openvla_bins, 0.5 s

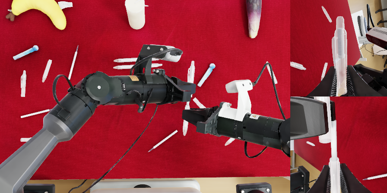R 102 40 642, -79 -16 59, 61 -9 79, 10. L 96 -20 622, 85 -4 52, 52 19 -83, 10. Camera 853, -1 -5 -100

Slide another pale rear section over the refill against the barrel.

128 128 128 128 128 128 0 127 136 129 128 128 127 0
